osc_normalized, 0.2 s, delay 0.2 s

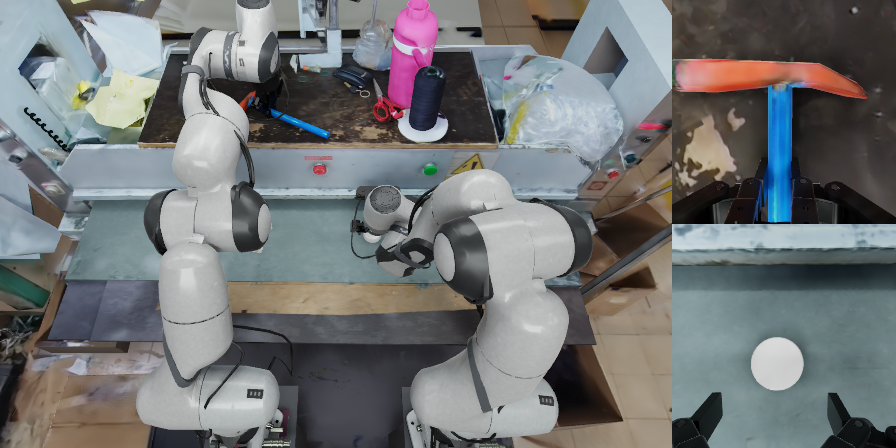R 515 -90 119, 31 0 -95, 0 -100 0, 88. L 770 217 371, 12 7 -99, 88 -47 7, 21. Camera -108 -1 1203, 51 2 -86, 1 -100 -2

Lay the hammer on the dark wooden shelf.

[0.000, 0.001, 0.000, -0.001, -0.001, 0.000, -0.99, 0.001, -0.003, 0.000, 0.000, 0.000, 0.000, 1.00]
